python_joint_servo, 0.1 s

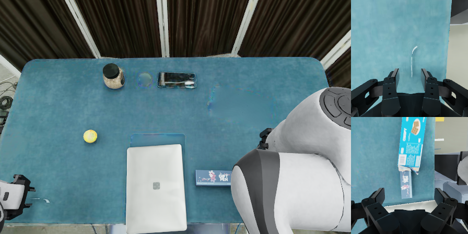R joints 0 -40 0 -154 -1 112 46, 323 -258 299, -4 -1 -100, -100 2 4, 85. L joints 17 -6 29 -172 8 167 83, 233 465 60, 3 0 -100, -100 0 -3, 38. Camera 211 -55 876, 38 3 -92, 5 -100 -2
right.servo_j([-0.006, -0.692, -0.006, -2.684, -0.018, 1.951, 0.797])
right.gripper.move(0.085)
left.servo_j([0.298, -0.109, 0.513, -2.996, 0.143, 2.914, 1.450])
left.gripper.move(0.038)

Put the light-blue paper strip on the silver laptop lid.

left.servo_j([0.221, 0.069, 0.468, -2.963, -0.240, 3.022, 1.695])
